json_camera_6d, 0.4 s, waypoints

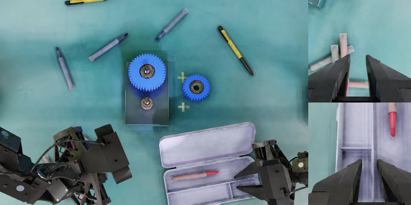R 193 177 772, -68 28 68, -19 -96 20, 16. L -106 122 699, 33 1 94, 40 90 -16, 17. Camera 804, 2 -21 -98
{"right": {"position": [0.193, 0.177, 0.772], "rotation": [-0.708, -0.013, -0.706, -0.187, -0.961, 0.205], "gripper": 0.016}, "left": {"position": [-0.106, 0.122, 0.699], "rotation": [0.854, -0.429, -0.296, 0.400, 0.903, -0.155], "gripper": 0.017}}

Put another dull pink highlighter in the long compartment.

{"right": {"position": [0.193, 0.174, 0.775], "rotation": [-0.716, -0.018, -0.698, -0.175, -0.963, 0.204], "gripper": 0.016}, "left": {"position": [-0.140, 0.120, 0.718], "rotation": [0.845, -0.446, -0.294, 0.416, 0.895, -0.162], "gripper": 0.016}}
